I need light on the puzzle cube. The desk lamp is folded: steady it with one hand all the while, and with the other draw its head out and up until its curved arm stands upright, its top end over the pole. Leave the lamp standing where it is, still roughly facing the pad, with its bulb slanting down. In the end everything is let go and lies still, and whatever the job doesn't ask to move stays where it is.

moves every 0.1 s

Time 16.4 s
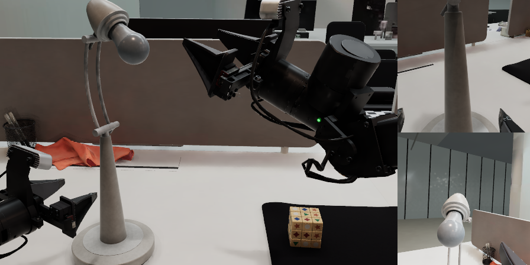C520 R504517392421460545551496586087 L452582403556502583583502444079

R492542502490495489500 L496504493
R490539504490496490500 L499503497
R489539505490496490500
R489538505490496490500
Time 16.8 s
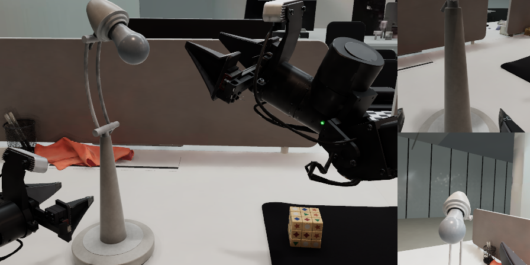C520 R504518392420460545551496586087 L452582402557502582582501443079

R489538505490496490500
R489538505490496490500
R491532504492497491500
R494521503494498494500
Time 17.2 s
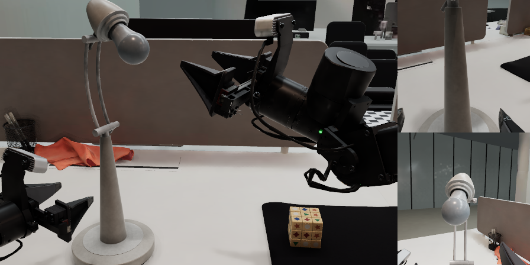C520 R502525393417468545548499588087 L452582402557503582582501443079

R497512502497499496500
R498506501
R499504501
R500502500
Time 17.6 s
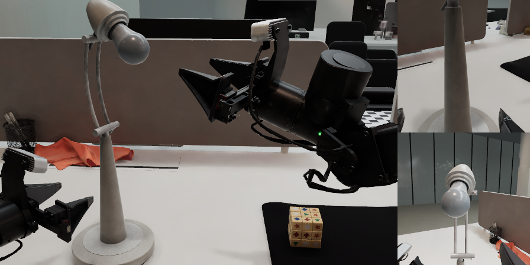C520 R502527393416471545547500588087 L452583402557503582582501443079

hold
hold
hold
hold
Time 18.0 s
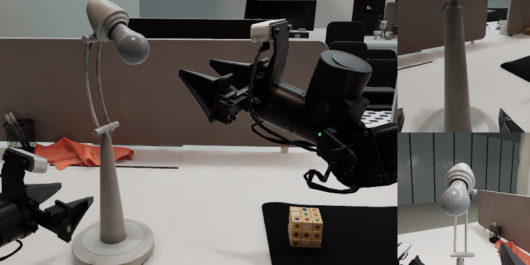C520 R502528393416471545548500588087 L452583402557503582582501443079

hold
hold
hold
hold
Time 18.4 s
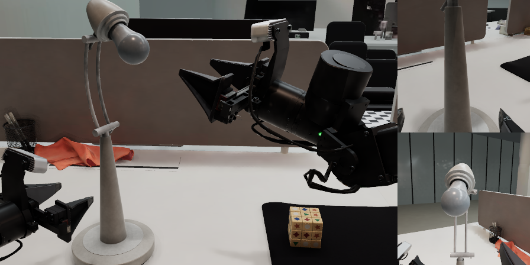C520 R502527393416471545548500588087 L452583402557503582582501443079

hold
hold
hold
hold
